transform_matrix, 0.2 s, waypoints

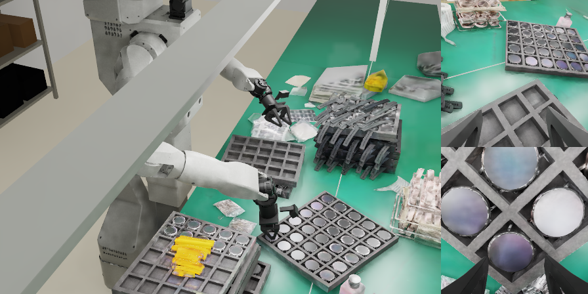R 574 -342 64, 19 5 -98, 27 -96 0, 53. L 492 134 232, 73 -55 -40, -52 -83 20, 59. Base. Camera 849 -1642 1337, -28 78 -56, 94 34 0
right matrix: 0.942 0.273 0.194 0.574 0.268 -0.962 0.052 -0.342 0.201 0.002 -0.980 0.064; gripper: 0.053
left matrix: 0.446 -0.516 0.732 0.492 -0.059 -0.833 -0.551 0.134 0.893 0.203 -0.402 0.232; gripper: 0.059
base: 0.000 0.000 0.000

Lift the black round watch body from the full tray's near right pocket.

right matrix: 0.940 0.282 0.193 0.572 0.274 -0.959 0.067 -0.336 0.204 -0.010 -0.979 0.056
left matrix: 0.443 -0.522 0.729 0.493 -0.053 -0.827 -0.560 0.133 0.895 0.209 -0.394 0.232; gripper: 0.060
